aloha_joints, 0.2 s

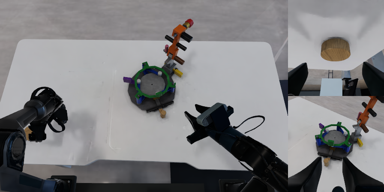R joints 43 50 -31 -21 19 23, 223 -132 229, 68 50 -53, 60 -80 0, 31. L joints -2 96 -41 42 58 45, 211 425 63, -17 58 -80, -96 -27 1, 85. Camera 2 1 852, 40 2 -92, 2 -100 -1
[-0.027, 1.681, -0.711, 0.727, 1.020, 0.785, 0.85, 0.756, 0.880, -0.541, -0.373, 0.334, 0.404, 0.31]

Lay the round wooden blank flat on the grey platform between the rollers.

[0.026, 1.721, -0.668, 0.794, 0.935, 0.728, 0.86, 0.756, 0.880, -0.541, -0.373, 0.334, 0.404, 0.31]
